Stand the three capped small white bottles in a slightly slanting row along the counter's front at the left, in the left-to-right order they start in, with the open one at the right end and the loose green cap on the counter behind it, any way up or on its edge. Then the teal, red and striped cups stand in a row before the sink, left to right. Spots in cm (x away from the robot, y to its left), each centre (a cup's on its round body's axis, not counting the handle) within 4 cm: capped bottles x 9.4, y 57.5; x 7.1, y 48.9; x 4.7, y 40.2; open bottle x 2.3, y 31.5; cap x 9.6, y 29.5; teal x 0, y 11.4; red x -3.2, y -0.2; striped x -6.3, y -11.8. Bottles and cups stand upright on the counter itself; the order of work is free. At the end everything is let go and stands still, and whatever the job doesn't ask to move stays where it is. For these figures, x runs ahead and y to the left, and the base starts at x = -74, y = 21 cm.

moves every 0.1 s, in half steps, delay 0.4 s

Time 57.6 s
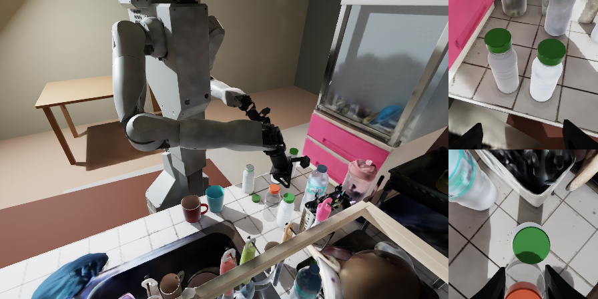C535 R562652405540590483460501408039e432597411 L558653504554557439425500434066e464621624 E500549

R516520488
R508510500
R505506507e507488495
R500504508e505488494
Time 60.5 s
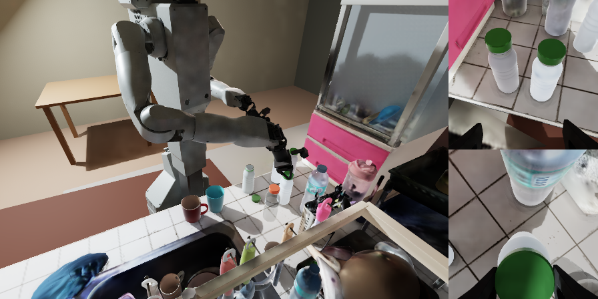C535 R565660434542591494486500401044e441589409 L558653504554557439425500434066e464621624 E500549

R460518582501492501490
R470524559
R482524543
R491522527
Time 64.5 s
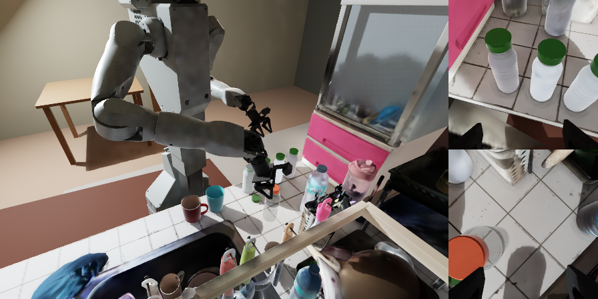C535 R543655393540590483464498407066e417579396 L558653504554557439425500434066e464621624 E500549

R505530445
R504512460e516512509
R502502477e505510507
R501500496
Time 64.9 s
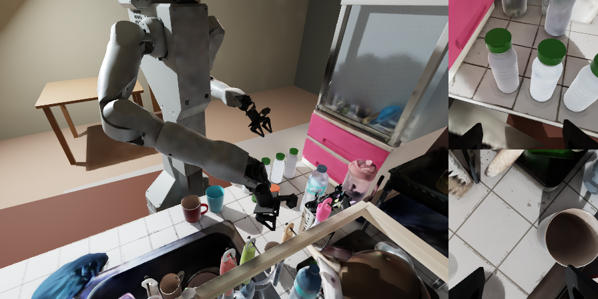C535 R543668371539590480459497409066e422580398 L558653504554557439425500434066e464621624 E500549

R497506503
R497504503
hold
hold
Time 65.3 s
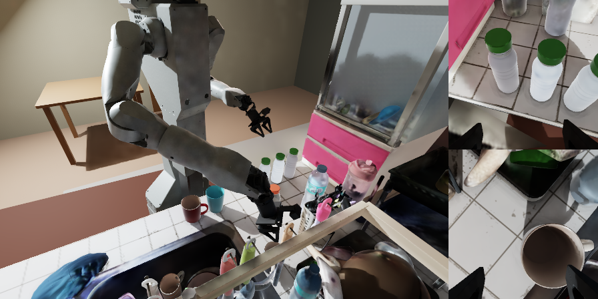C535 R545670363540589479459497409066e425582399 L558653504554557439425500434066e464621624 E500549

hold
R503524500501500499477
R508550497501500499477
R508568497499502501488
R513572504
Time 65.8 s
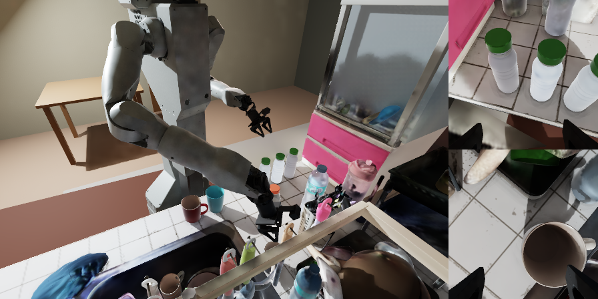C535 R544671364540589479460497409066e426583400 L558653504554557439425500434066e464621624 E500549

R514552505e530538533
R511534502e521532527
R501520501
R497510497
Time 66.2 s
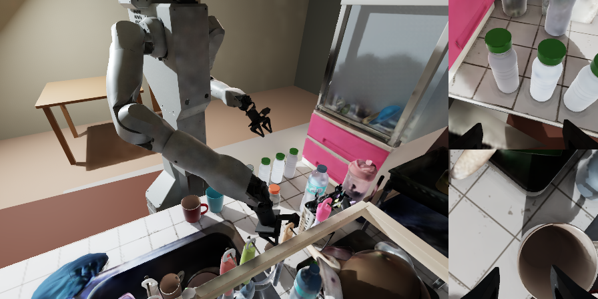C535 R545680363539590480459497409041e429586402 L558653504554557439425500434066e464621624 E500549

R500500494
R501498496
R501496496
R501496496
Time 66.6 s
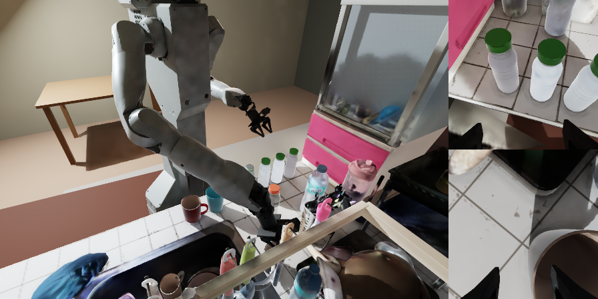C535 R547687364539590480459498409041e433591407 L558653504554557439425500434066e464621624 E500549

R501498496
R501498499
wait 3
R500498500500500500460
R500500500500500500460
R500500500500500500474
R500500500501500501493
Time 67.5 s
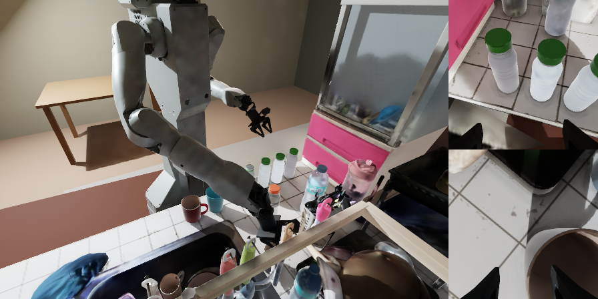C535 R546687363539590480459497409041e433591407 L558653504554557439425500434066e464621624 E500549

R500500500500500500494
R500500500500500500493
R503482503
R506462505
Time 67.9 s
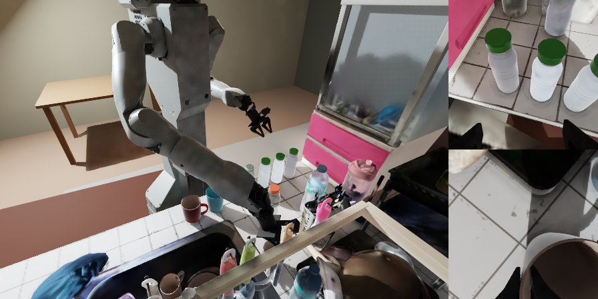C535 R546687363539590480459497409007e433591407 L558653504554557439425500434066e464621624 E500549

R507448520
R511436526
R472446531
R428464534
R381480524
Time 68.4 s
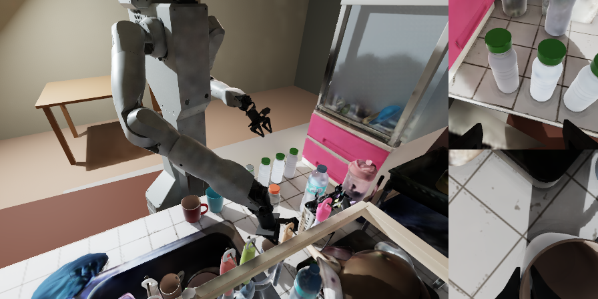C535 R545685366537591481459497409008e431590406 L558653504554557439425500434066e464621624 E500549

R355492516
R346490513e349474481
R345484518e345468488
R344478522e344462495
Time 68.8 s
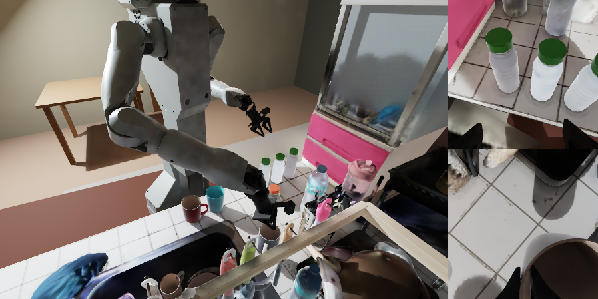C535 R541675374540590481460498408008e419587401 L558653504554557439425500434066e464621624 E500549

R337480526e342458504
R329486532e338454514
R320490533e337450521
R316492537e337446529
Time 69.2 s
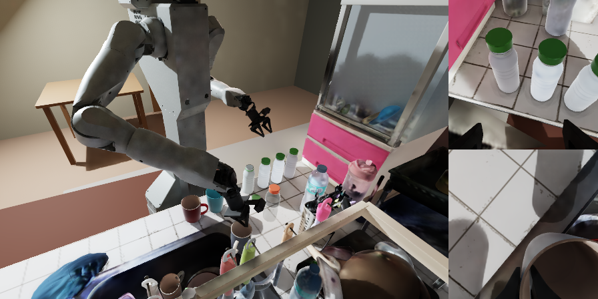C535 R513675377538590481459498409008e393584399 L558653504554557439425500434066e463621624 E500549

R315494542e340440538
R317498551e348436544
R318502558e355432548
R325512569e369436551
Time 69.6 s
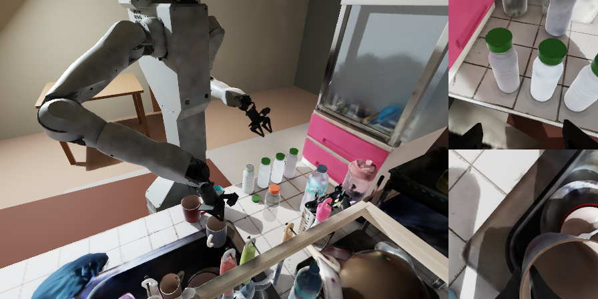C535 R490674383539590481459498409008e371578401 L558653504554557439425500434066e463621624 E500549

R333520578e385438551
R362530576e413454545
R392534567e442470534
R438534546
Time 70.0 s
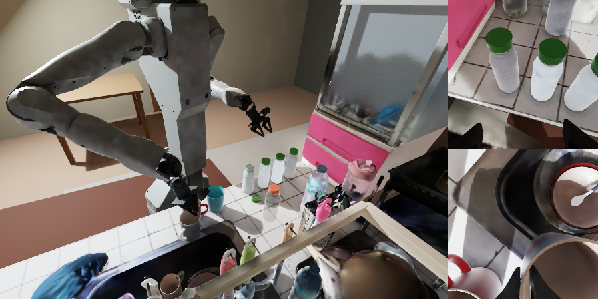C535 R467674390539590480459497409008e353571406 L558653504554557439425500434066e463621624 E500549

R471524528
R492516512
R492518509
R497518506
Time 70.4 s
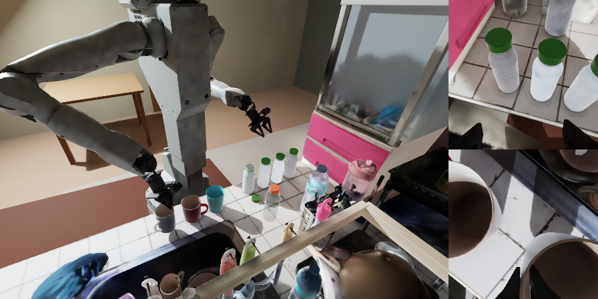C535 R440682405537591481459498409008e337563413 L558653504554557439425500434066e464621624 E500549

R500514503
R501510499
R504508496
R503504497
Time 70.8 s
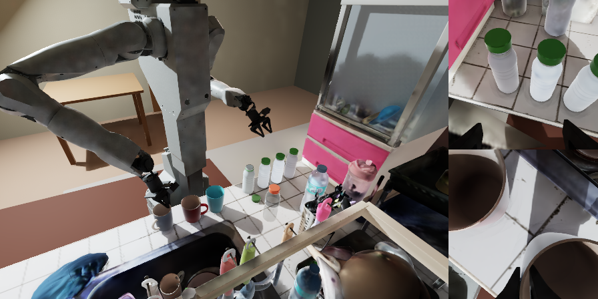C535 R438686408538590481459498409008e337564414 L558653504554557439425500434066e464621624 E500549

R504502498
R504500498
R504500498
R504500498
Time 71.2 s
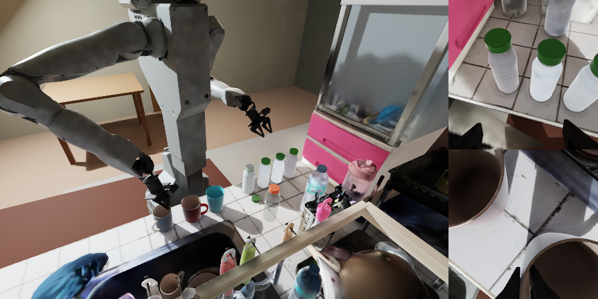C535 R438687407538590480459498409008e337565414 L558653504554557439425500434066e464621624 E500549

R504502498
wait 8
R500500500500498500528
R500500500500498500528
R499500501500500500521
hold
hold
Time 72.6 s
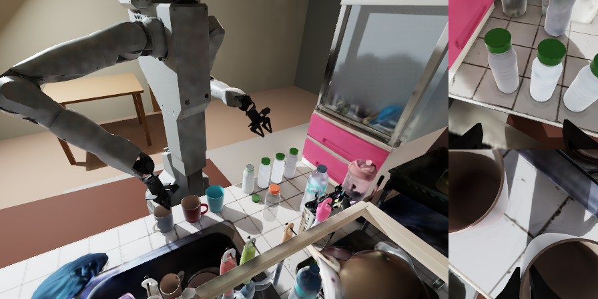C535 R439687407539590479459497409013e337565414 L558653504554557439425500434066e464621624 E500549

hold
hold
R496480502
R494462503
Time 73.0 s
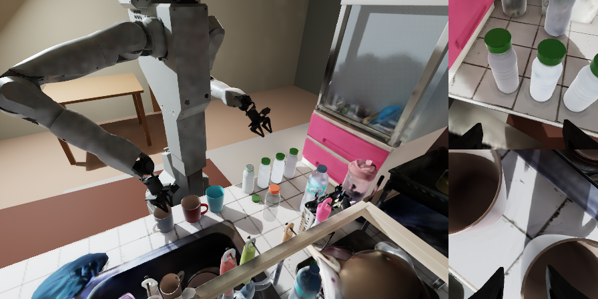C535 R439687406539590479459497409034e337564414 L558653504554557439425500434066e464621624 E500549

R487438505
R485422502
R471428506
R455446508
R458466508
R471474506
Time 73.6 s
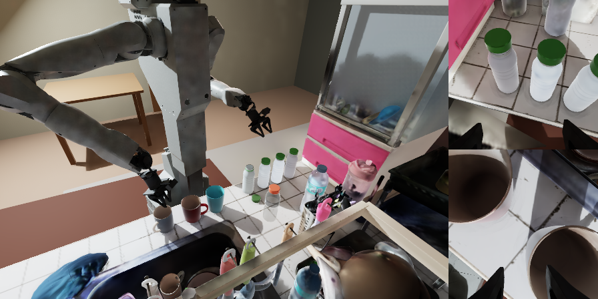C535 R438680409539590480460498409034e334560415 L558653504554557439425500434066e464621624 E500549

R489484506
R499494504
hold
hold
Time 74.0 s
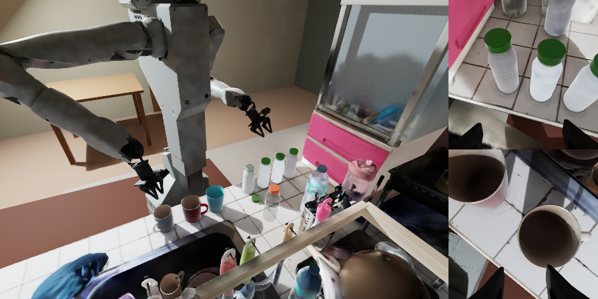C535 R430669409539590479459496409034e327550419 L558653504554557439425500434066e464621624 E500549

hold
hold
hold
hold
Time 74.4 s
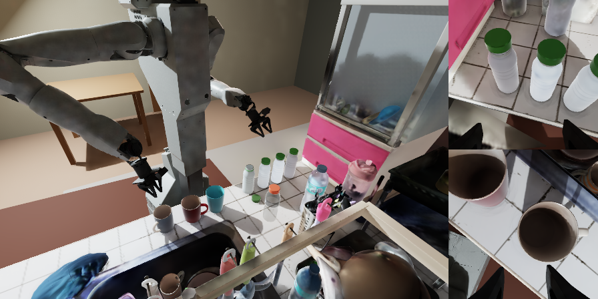C535 R430668410539590479459496409034e327548419 L558653504554557439425500434066e464621624 E500549

hold
hold
hold
hold
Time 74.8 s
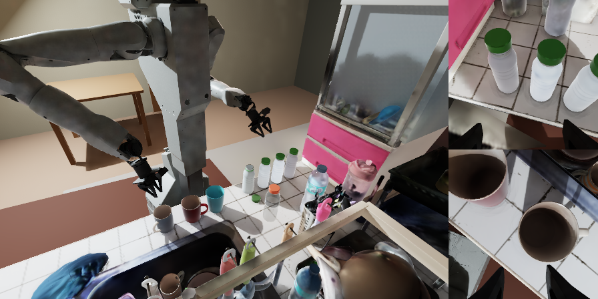C535 R430668410539590479459497409034e327548419 L558653504554557439425500434066e464621624 E500549

hold
hold
